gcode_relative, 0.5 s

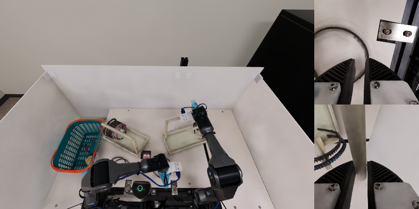R 429 -295 241, 57 -25 -78, 82 28 50, 17. L 110 -90 48, -1 -13 -99, -99 -13 3, 15. Camera -61 -38 923, 64 0 -77, 1 -100 1

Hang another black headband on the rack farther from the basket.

T1 G91 G1 X0.0 Y0.0 Z0.0 A0.0 B0.0 C0.0 S0.0
T2 G91 G1 X-13.1 Y-0.3 Z-2.9 A1.4 B-0.2 C0.9 S15.1
